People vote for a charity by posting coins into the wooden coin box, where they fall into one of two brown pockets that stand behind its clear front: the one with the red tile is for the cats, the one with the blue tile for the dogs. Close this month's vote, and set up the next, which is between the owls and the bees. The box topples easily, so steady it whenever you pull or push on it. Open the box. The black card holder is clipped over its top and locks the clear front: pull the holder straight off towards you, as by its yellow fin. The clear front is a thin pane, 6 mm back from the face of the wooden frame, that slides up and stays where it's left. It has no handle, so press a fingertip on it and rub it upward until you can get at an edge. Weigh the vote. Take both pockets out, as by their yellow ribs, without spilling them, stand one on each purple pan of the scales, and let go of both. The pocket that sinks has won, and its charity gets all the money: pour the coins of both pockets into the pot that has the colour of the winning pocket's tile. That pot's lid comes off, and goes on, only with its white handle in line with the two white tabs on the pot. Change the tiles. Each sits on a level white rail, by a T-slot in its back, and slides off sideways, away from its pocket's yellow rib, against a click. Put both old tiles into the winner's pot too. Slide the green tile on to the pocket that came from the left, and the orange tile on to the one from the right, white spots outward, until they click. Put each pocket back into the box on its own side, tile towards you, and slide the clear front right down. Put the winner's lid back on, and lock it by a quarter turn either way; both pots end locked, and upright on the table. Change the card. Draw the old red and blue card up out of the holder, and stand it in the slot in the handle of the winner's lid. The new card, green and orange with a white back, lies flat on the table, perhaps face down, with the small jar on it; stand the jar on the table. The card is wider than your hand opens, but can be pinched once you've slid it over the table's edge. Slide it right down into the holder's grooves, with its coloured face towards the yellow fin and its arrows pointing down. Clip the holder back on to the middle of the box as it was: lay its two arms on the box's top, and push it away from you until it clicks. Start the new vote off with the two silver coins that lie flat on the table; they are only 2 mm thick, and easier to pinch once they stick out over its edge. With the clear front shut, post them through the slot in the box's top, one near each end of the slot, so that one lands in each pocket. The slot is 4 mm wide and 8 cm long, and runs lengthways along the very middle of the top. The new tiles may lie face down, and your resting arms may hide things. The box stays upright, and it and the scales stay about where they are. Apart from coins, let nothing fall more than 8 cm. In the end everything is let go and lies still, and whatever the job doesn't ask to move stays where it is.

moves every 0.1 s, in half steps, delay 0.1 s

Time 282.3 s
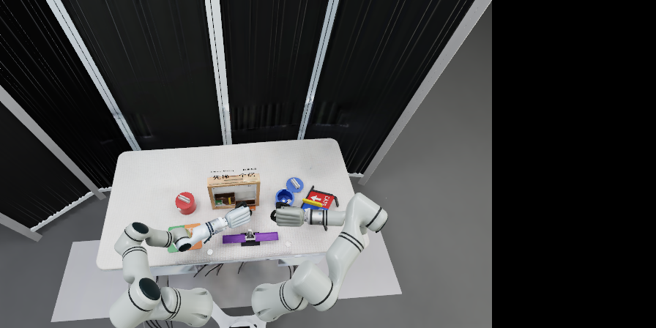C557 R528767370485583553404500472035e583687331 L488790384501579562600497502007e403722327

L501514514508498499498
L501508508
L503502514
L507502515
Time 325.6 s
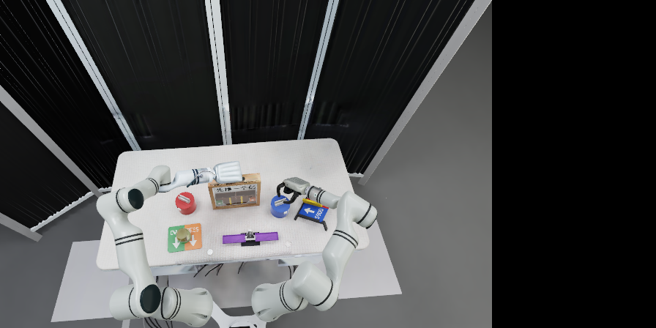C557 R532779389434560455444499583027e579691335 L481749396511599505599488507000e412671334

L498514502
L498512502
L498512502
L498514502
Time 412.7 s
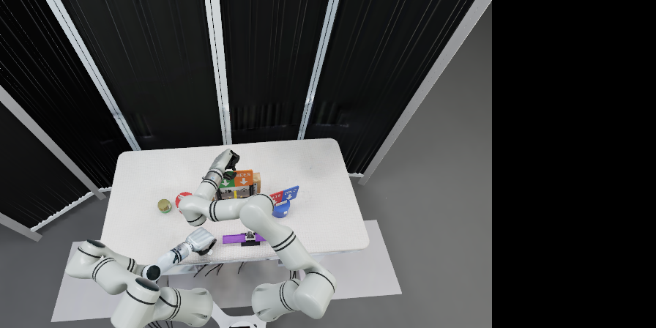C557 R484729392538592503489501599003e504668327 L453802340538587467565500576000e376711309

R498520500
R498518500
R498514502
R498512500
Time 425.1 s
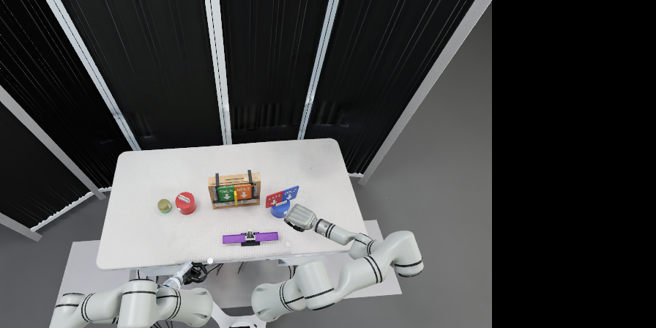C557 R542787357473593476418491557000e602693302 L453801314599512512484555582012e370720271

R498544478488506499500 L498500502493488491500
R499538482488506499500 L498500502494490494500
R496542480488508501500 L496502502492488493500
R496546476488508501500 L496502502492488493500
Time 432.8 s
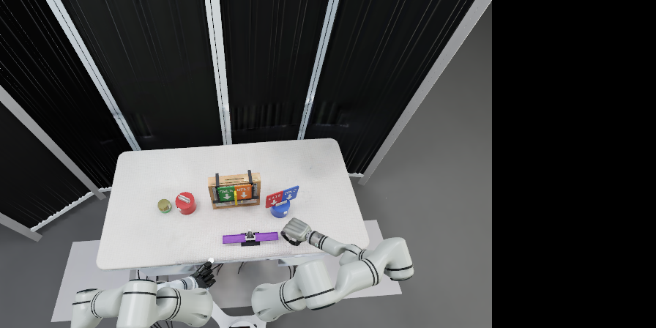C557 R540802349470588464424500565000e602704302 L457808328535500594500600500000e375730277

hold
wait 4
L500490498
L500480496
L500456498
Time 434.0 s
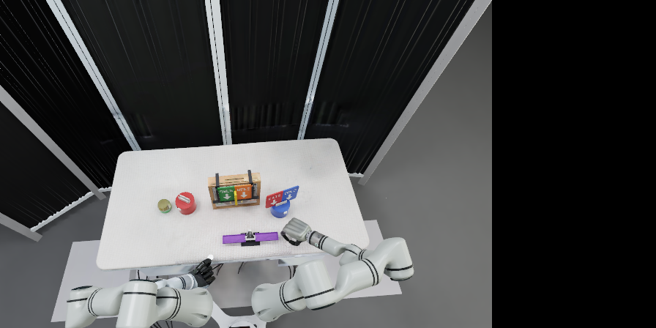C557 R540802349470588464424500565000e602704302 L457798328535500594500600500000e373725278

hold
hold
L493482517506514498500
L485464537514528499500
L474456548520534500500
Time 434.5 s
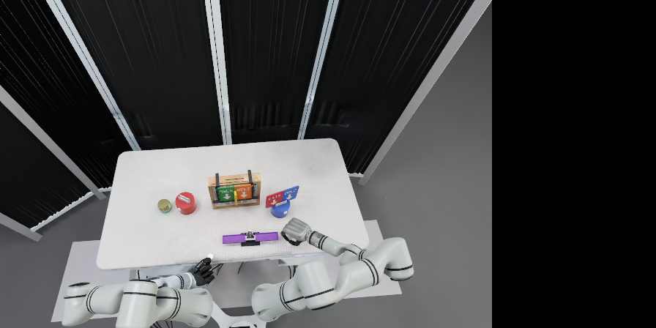C557 R540802349470588464424500565000e602704302 L456794332544495590501600505000e370719283

L476458546518534499500
L476458546518534499500
L478456548518534499500
L476456546518532501500
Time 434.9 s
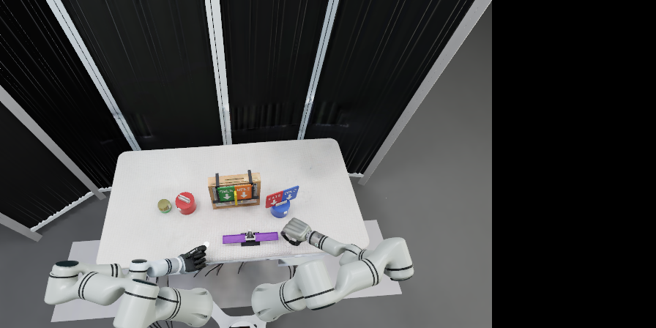C557 R540802349470588464424500565000e602704302 L452785341564484575505598517000e367702293

L478454546518532501500
L483456541520530504500
L487460537521528508500
L492462529523524514500
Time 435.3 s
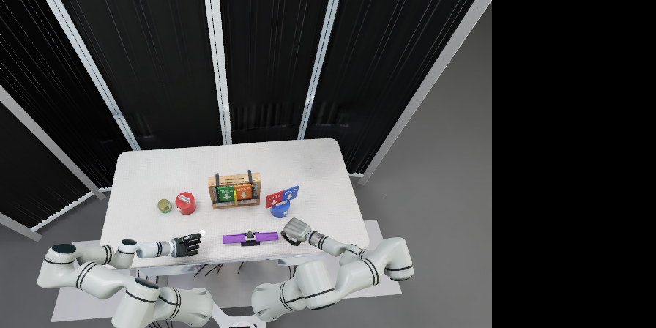C557 R540802349470588464424500565000e602704302 L448777350579476557508595529000e369690300

L492464525525520520500
L494464520524518522500
L496464520526516522500
L496466520528516522500
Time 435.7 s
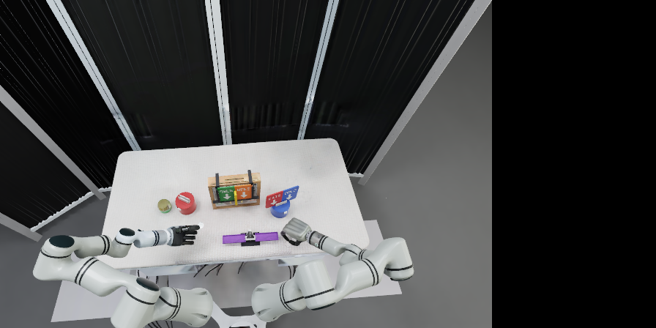C557 R540802349470588464424500565000e602704302 L447769354589480542499589545000e371681302

L496466520526516524500
L496466520526516524500
L496466520528516524500
L496466520526516522500
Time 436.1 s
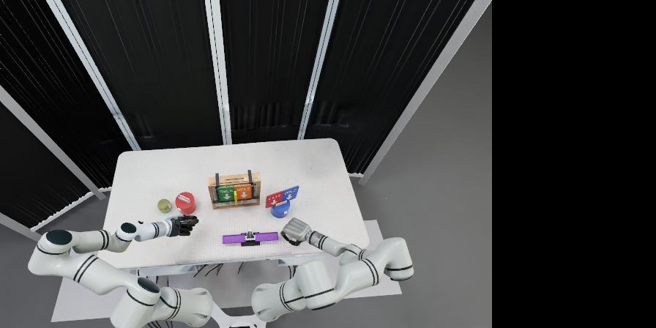C557 R540802349470588464424500565000e602704302 L447762358595488528491578562000e374673303

L496464520526516522500
L496464520526516522500
L496466520526516522500
L496466520528516524500
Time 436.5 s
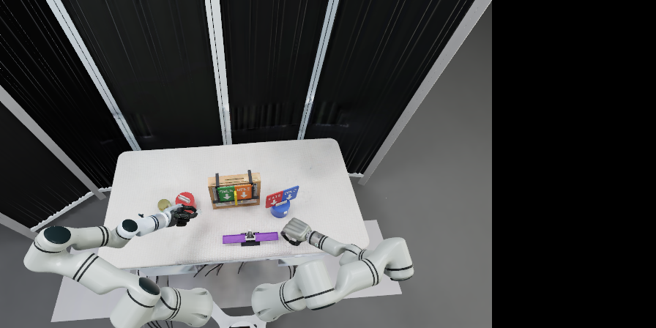C557 R540802349470588464424500565000e602704302 L446755363599500515489563576000e377665302

L496466520528516524500
L502468522524514524500
L506474527524514524500
L517480533522512528500e540472529
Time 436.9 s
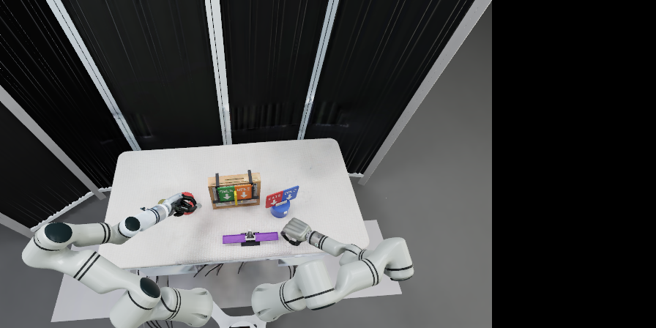C557 R540802349470588464424500565000e602704302 L447749367599515505488546588000e383658304

L525488538520510530500
L539492543516506529500
L544500548516506531500
L548500550515508533500
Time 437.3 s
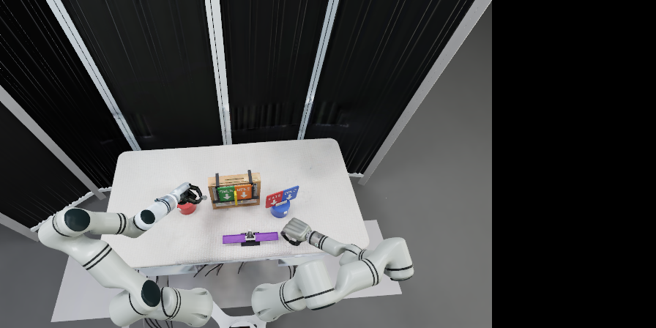C557 R540802349470588464424500565000e602704302 L454747376593537502486531594000e396653313

L546500550515508533500
L546500548516508531500
L544502548516506531500
L541502543514506531500
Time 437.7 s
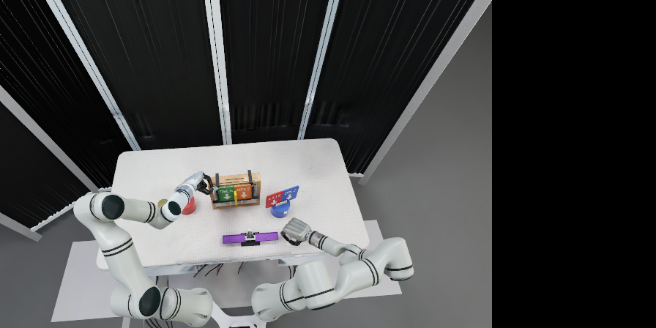C557 R540802349470588464424500565000e602704302 L463747387582558503486516598000e414651321

L535502537512506525500
L528502530509504519500
L513504517505502512500
L511502513503500510500
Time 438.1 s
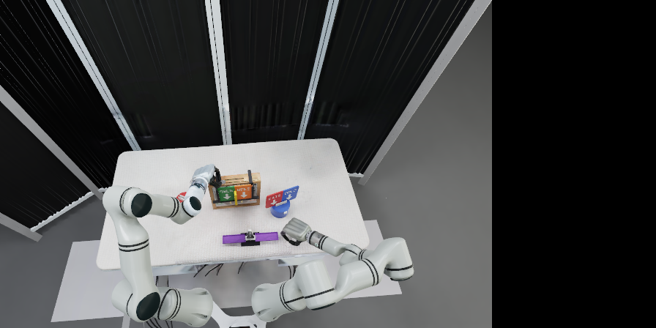C557 R540802349470588464424500565000e602704302 L469747393573568504488507599000e428651324

L509502515505500512500
L515500517505502508500
L509502513503502508500
L505502512503502508500
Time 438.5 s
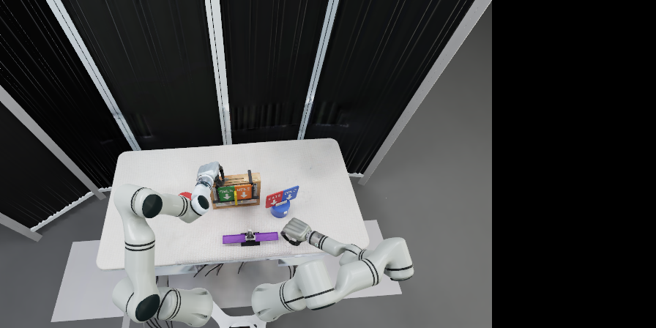C557 R540802349470588464424500565000e602704302 L471747395568573505489504599000e433652324

L507500511503502508500
L507500513503500508500
L507500511504500506500
L502502504
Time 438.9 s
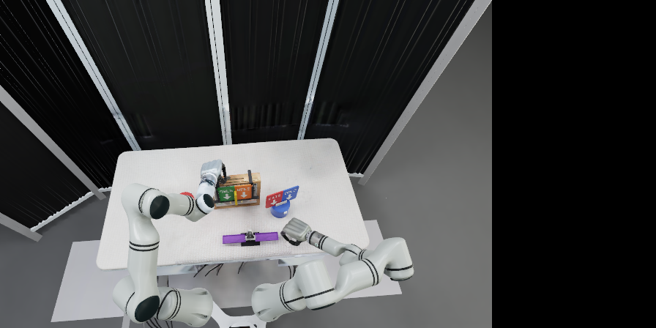C557 R540802349470588464424500565000e602704302 L474747398564576506490501599000e437653324

hold
hold
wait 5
L502508504
L502514506
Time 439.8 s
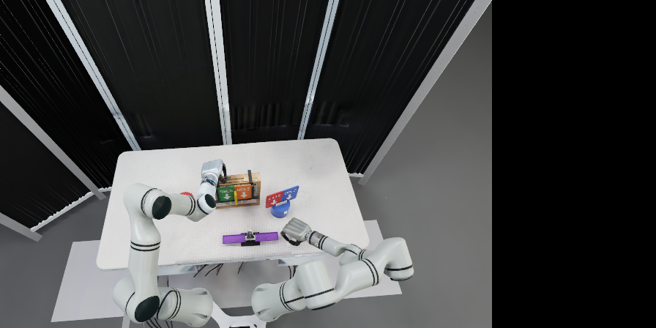C557 R540802349470588464424500565000e602704302 L473748398564577506490500599000e438654325

L502514506
L500510504
L500508502
L500506502
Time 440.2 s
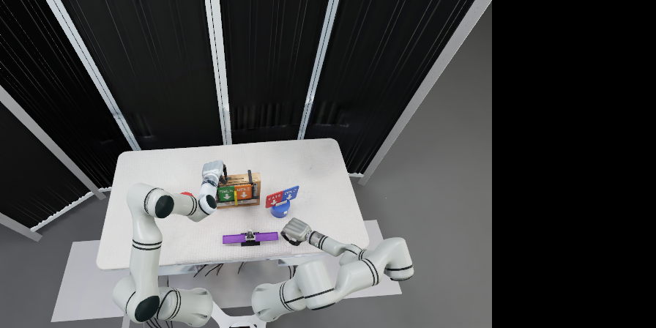C557 R540802349470588464424500565000e602704302 L473750398563577506489500599000e438655326

L500504504
L502502504
L502502504
L502506502
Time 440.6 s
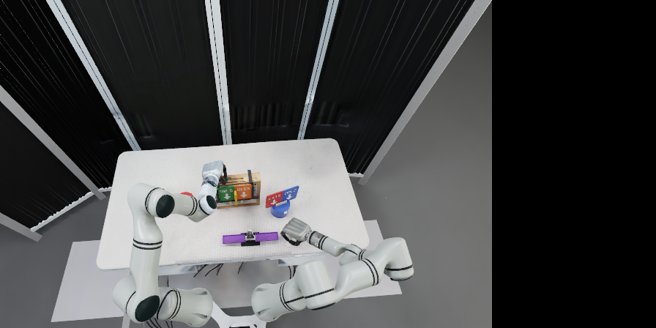C557 R540802349470588464424500565000e602704302 L473751399563577506490500599000e439656327

L500508502
L500504500
hold
hold
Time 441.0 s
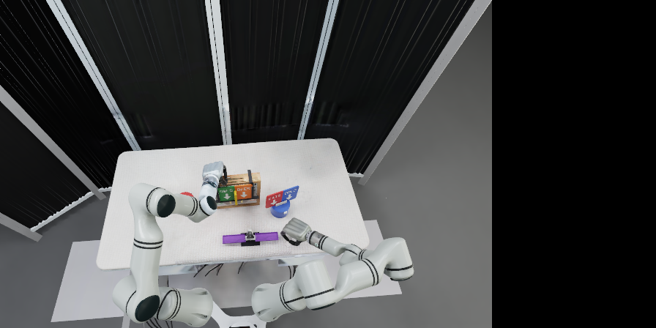C557 R540802349470588464424500565000e602704302 L473752399563577506490500599000e439657327

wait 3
L500498502500500500516
L500498502500500500516
L500496500500500500510
hold
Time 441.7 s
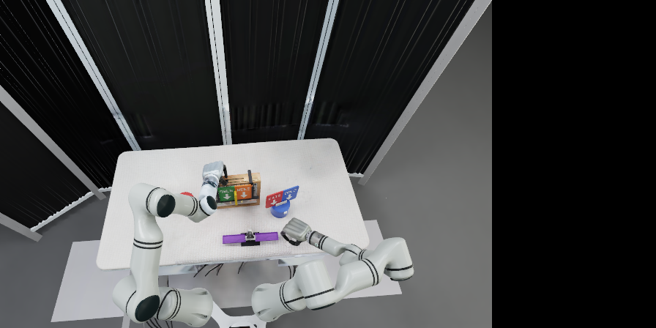C557 R540802349470588464424500565000e602704302 L473752399564577507489500599010e439656327

L500482500
L502466498
L502456502
L500458500
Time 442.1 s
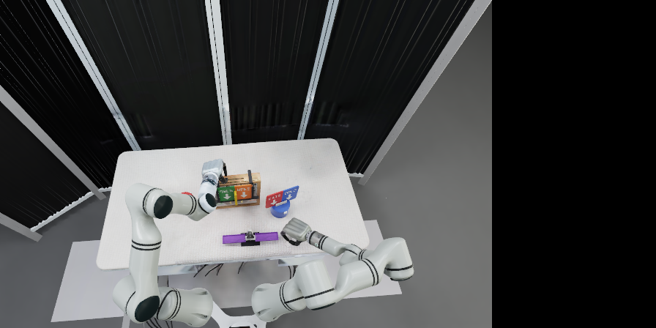C557 R540802349470588464424500565000e602704302 L473746399563577506490500599010e438653325

L500474500
L502490500
hold
hold
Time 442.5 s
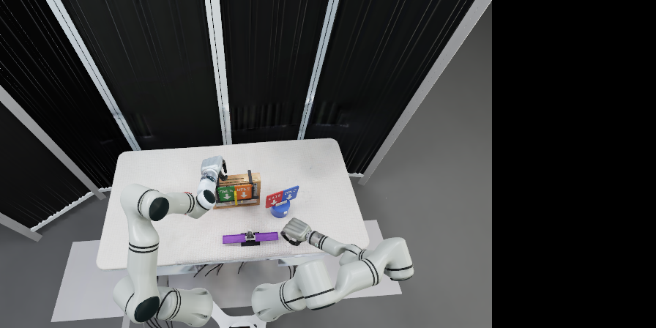C557 R540802349470588464424500565000e602705302 L473743399564577507489500599010e437651323

hold
R500514502
R500530502
R498528498
R498520498
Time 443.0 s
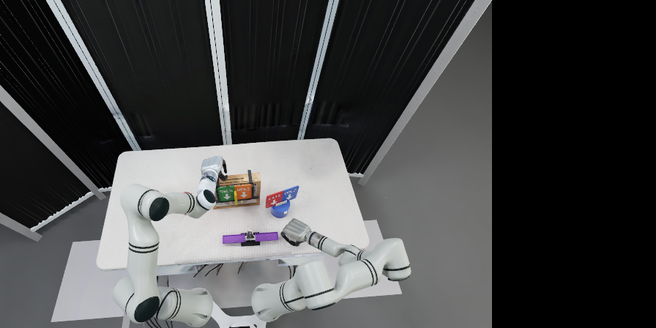C557 R540807349470588464424501565000e601707302 L473743399564577506490500599010e437651323

R500514498
R500512496
R498506496
R500506496
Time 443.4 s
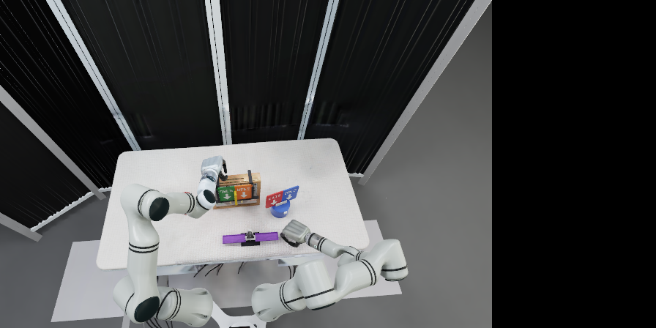C557 R540808349469588465424499565000e601710302 L474743399564577506490500599010e437651323

R503506486
R504504476
R507506466
R509506465
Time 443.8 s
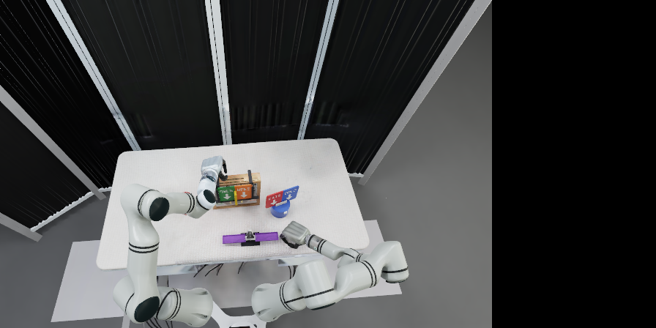C557 R539808346469588465424499565000e601710301 L474743399564577506490500599011e437651323

R506506468
R506506478
R507506483
R508506481
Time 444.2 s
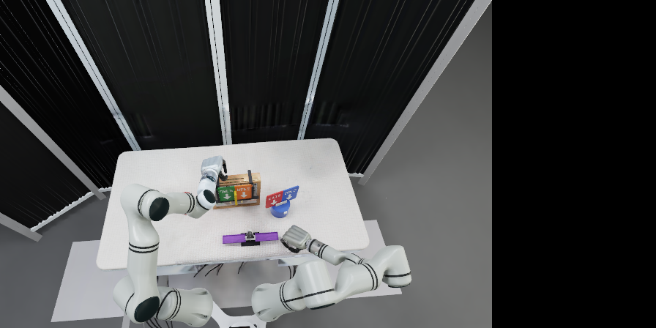C557 R540808343469588465424499565000e602710298 L474743399564577506490500599011e437651323

R506506478
R506504478
R506504478
R506506480
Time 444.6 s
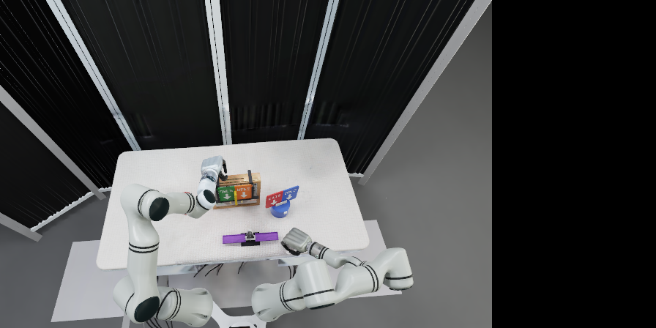C557 R540808340469588465424499565000e603709296 L474743399564577506490500599011e437651323

R505506486
R505504492
R504504494
R504506494
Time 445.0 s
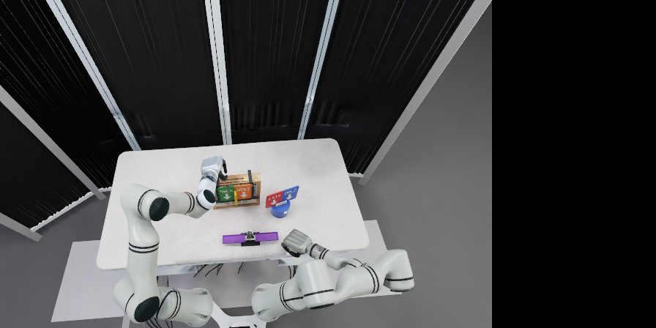C557 R540808338469588465424499565000e603709295 L474743399564577506490500599011e437651323

R504504494
R504504494
R504504494
R504504494
R504504494
R504504496
R502504496
R502504496
R503504492
R503504488
R503504490
R503504492
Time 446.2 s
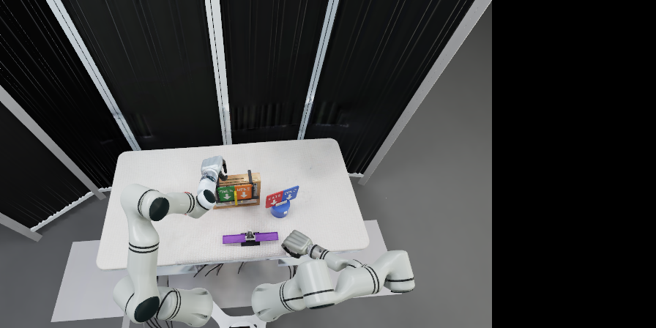C557 R540808337469588465424499565000e603709294 L474743399564577506490500599011e437651323

R502504494
R502504496
R502504496
R502504496
R502504496
R502504496
R502504496
R502504496
R502500498 L481484517510508507500
R504498500 L463466533517518511500
R502498502 L461470531515514509500
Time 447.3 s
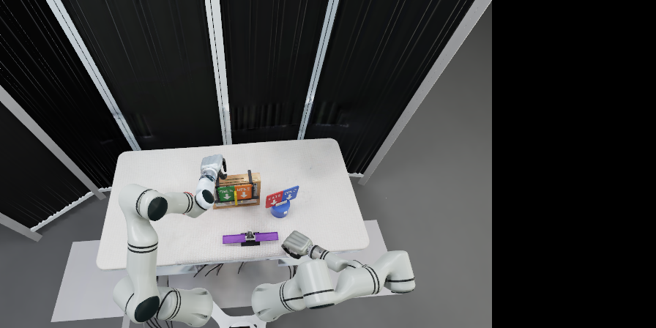C557 R541808337469588464424500565000e603708294 L471740402561579507496494600011e434650323

R500484504 L464472529515514509500
R500472506 L461468533517520513500
R499472510 L466472529515516509500
R500462506500504504518 L461468531517516509500
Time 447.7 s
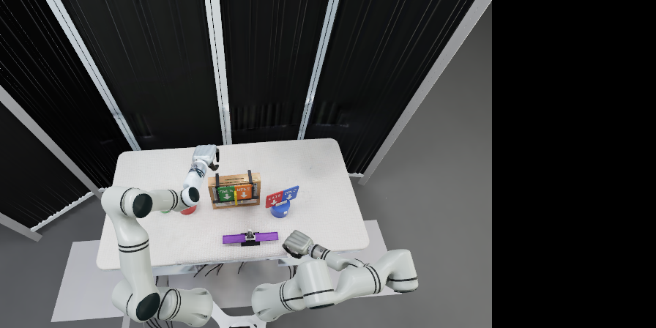C557 R541805337470588463424501565000e604704294 L463733409556582510508483598011e424650323

R498446504496508506518 L457460539521522514500
R504458500489516511511 L448454546523522516500
R508478495485522515500 L451458542521522514500
R508490495489516511500 L466474527513516509500
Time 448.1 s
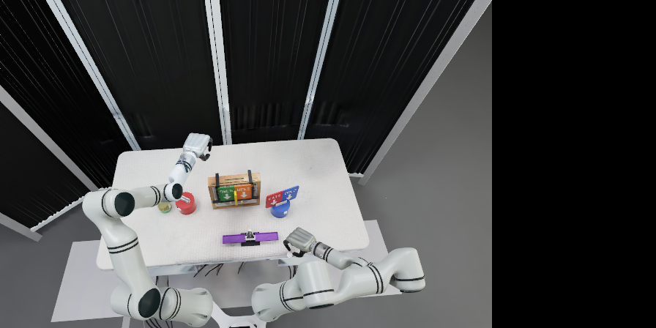C557 R542798336460583460431502572013e604698293 L455725417550586514526470592011e412652322

R506488494487518513500 L462480521515516511500
R509486493481524517500 L462478519521524516500
R511488491478526518500 L451488508523526520500
R509486491480526519500 L454502494521526520500
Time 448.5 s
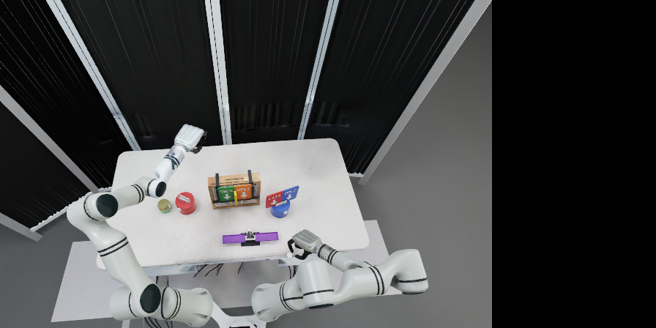C557 R544796333445572457443505582013e605697291 L447721420543588518543462582011e401657321

R509488493480526519500 L460520475519526520500
R509490493480526519500 L463530461518526522500
R506492496483524517500 L470540449517524519500
R506492496485522515500 L472544446515524517500e457530483
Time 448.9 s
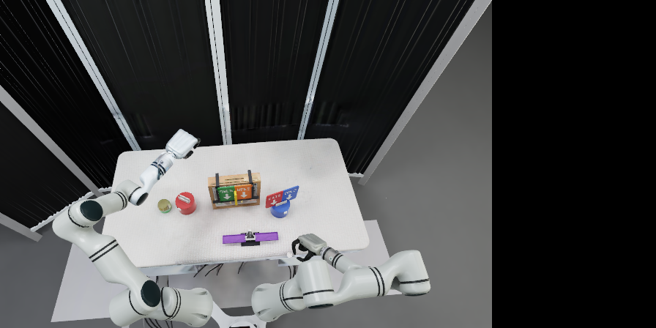C557 R546794331429557458458512590013e605695290 L440725414534591524563459567011e391663318

R504494500489516511500 L481536456509518513500e469524488
R504496500489518513500 L483536457509516513500
R502494500487522515500 L482538450513522515500
R502496498489516511500 L481538456509518513500
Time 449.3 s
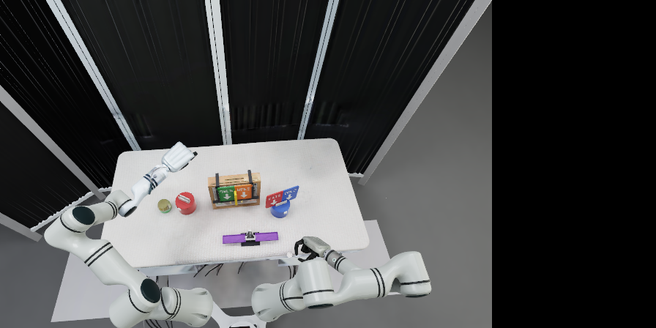C557 R547794330419546464469519593013e605695289 L436733404527592527576462553011e385667315

R500496500489516513500 L481536458509516513500
R500498502485520515500 L480538450513520515500
R500498502489516513500 L481538456509516513500
R500498500489518513500 L483536457509518513500
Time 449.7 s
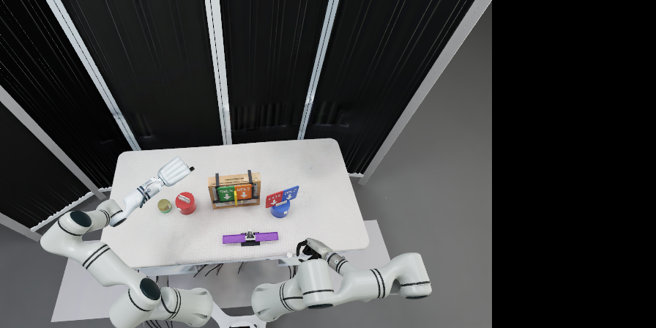C557 R547794329411535470478526594013e605696289 L431740396521593531585467541011e381671314

R500498500487522515500 L480538450513522515500
R498498502489518513500 L481536456509516513500
R498498502489516513500 L483534457509516513500
R498498502487518513500 L483534457511518513500
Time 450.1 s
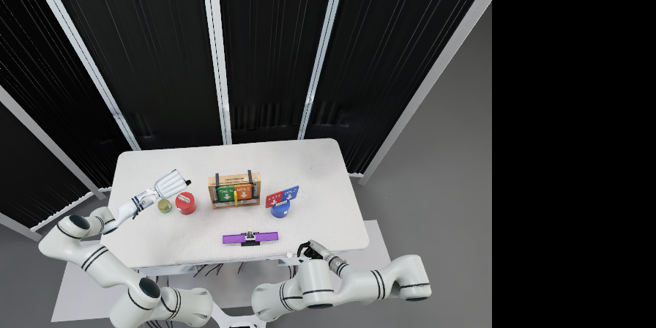C557 R547794328405523480488533594013e605697288 L428746387516591537593473526011e379675313

R500500500489516511500 L481538456507516511500
R498498502495510508500 L492520473504510506500
R500498504498508506500 L494516479504508504500
R500496506495510508500 L494516479506510506500
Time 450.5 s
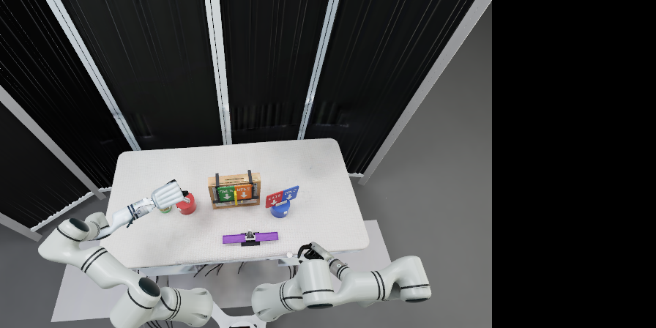C557 R548794328402517487494539592013e605698287 L425751381514590541596478517011e377678312

R500498504495508508500 L492520475504508506500
R498498504496506506500 L494514479504508504500
R498498504498506504500 L495512484502506502500
R498496506498506504500 L497510488502504502500
